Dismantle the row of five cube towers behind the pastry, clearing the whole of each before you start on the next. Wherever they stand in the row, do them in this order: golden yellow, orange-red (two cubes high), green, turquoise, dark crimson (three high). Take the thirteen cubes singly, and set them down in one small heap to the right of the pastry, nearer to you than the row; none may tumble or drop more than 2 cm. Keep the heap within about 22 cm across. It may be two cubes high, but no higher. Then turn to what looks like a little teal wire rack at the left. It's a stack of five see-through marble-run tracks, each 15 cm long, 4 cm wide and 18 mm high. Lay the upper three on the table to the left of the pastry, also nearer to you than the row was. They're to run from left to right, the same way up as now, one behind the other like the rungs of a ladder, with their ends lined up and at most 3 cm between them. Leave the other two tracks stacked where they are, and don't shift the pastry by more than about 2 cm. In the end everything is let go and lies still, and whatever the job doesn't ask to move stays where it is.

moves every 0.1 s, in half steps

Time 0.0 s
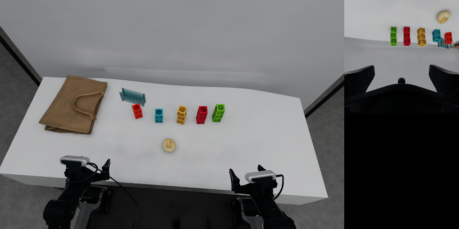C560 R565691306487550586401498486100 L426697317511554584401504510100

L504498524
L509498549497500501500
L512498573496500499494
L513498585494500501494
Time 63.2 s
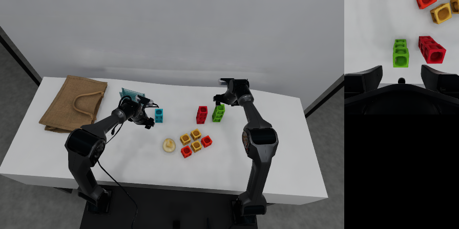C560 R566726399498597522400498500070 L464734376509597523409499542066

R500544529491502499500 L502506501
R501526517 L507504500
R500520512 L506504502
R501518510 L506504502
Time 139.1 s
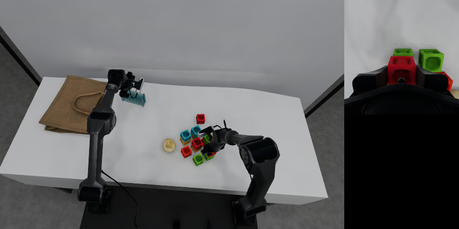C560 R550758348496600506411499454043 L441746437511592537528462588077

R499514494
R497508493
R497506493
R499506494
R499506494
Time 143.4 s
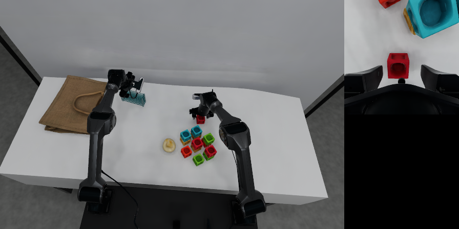C560 R541762400497599510400497495069 L441746437511592537528462588077

R510494514
R510488514
R510488514
R510488514
R510488514
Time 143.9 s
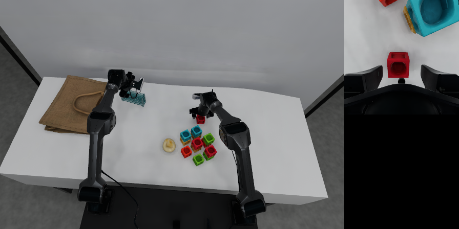C560 R541761400497599510400497495069 L441746437511592537528462588077

R510492511
R508494505
R503496502
hold
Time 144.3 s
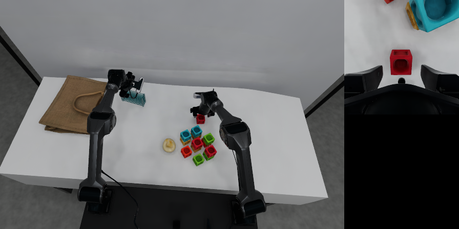C560 R542761402497599512400498496069 L441746437511592537528462588077

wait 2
R500514500498500499500
R498528499496500499500
R499536497494500498500
R501532496494500498500
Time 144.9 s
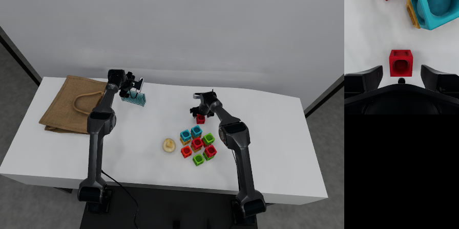C560 R542764402498599511400498496069 L441746437511592537528462588077

R499526494
R499522494496498499500
R499524494
R499524494494498498500
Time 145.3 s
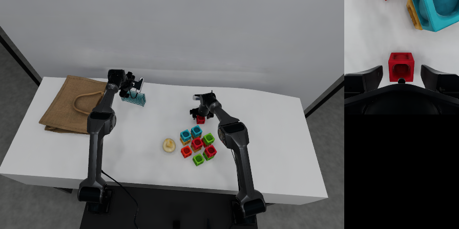C560 R542767402498600509400498496069 L441746437511592537528462588077

R499524497
R501524496
R500518493
R500512493
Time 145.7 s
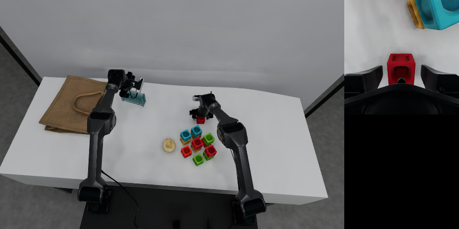C560 R542769402498600509400499496069 L441746437511592537528462588077

R500508493
R500508493
R500508493
R500508493
R499506494
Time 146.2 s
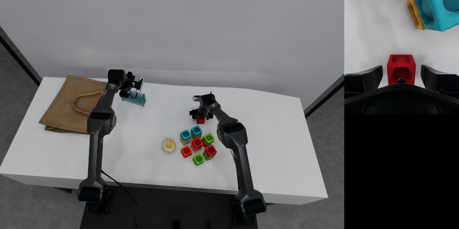C560 R542770402498600508400499496069 L441746437511592537528462588077

R501504496497500501460
R499502497497500501460
R498500499500500500473
R497500501500500500485
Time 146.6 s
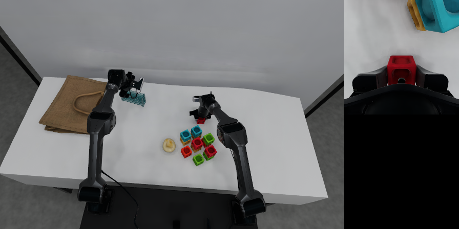C560 R542771402499600507400499496043 L441746437511592537528462588077

R497498501500500500485
R498500499500500500485
hold
R498474499
R499450497
R495414490500496500490
R492388480500492500490
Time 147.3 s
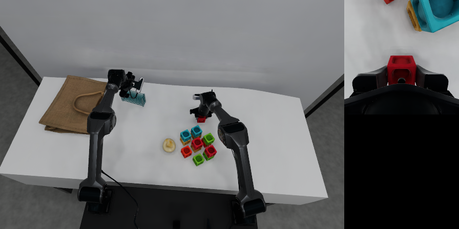C560 R543763401499600507400499496043 L441746437511592537528462588077

R480388461500486500490
R474396445500482500490
R466422432500480500490
R463440428500480500490
